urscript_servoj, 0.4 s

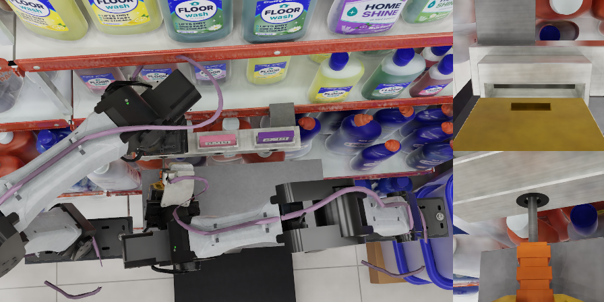R joints 94 126 83 -34 47 96, 90 134 37, 72 20 -66, -1 -95 -30, 15. L joints -50 78 60 -68 -6 -50, 162 140 133, 12 1 -99, 0 -100 -1, 68. Camera -84 22 1116, 22 -1 -98, -6 -100 0
servoj([1.6428, 2.2025, 1.4487, -0.5924, 0.8277, 1.6810]) # right
rq_move(213) # right
servoj([-0.8761, 1.3672, 1.0547, -1.1847, -0.0968, -0.8718]) # left
rq_move(72) # left

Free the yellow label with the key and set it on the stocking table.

servoj([1.7207, 2.2392, 1.5085, -0.7062, 0.8501, 1.7916]) # right
rq_move(255) # right
servoj([-0.9084, 1.3494, 1.0786, -1.2273, -0.1084, -0.9021]) # left
rq_move(107) # left
